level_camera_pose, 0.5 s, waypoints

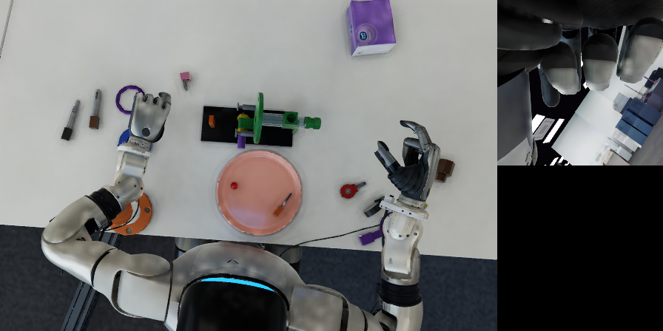R 240 632 128, -62 20 76, -65 41 -64, 39, tips -15 -72 126, -14 -123 125, -1 -82 78, 13 -84 74, 29 -88 66. L -204 826 235, 5 85 52, 46 -48 75, 38, tips 19 64 135, 18 115 134, 20 80 83, 32 82 74, 44 86 63. Camera 899, 0 99 12, 100 0 0
R560658282438520576435541436039t500500500i500500500m500500500r500500500l500500500 L449706309505585552546452575038t500500500i500500500m500500500r500500500l500500500

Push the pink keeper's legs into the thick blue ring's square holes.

R572658283455520587430553452040 L455708315492577563576464554031t501503499i500498499
